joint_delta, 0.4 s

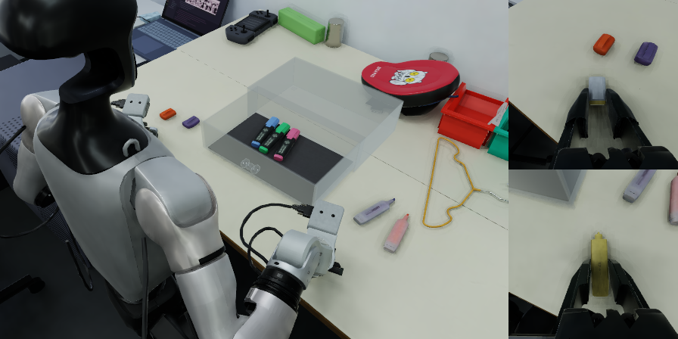R joints 14 -43 -7 -32 34 63 16, 231 -219 12, 58 23 -78, 35 -94 -1, 23. L joints 19 22 12 -32 -50 47 39, 230 292 11, 66 41 -63, 53 -85 0, 22. Camera -181 -432 667, 53 48 -70, 68 -74 0

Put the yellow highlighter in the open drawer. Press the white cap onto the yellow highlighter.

R486453447457542557541483 L508591599425366612470485
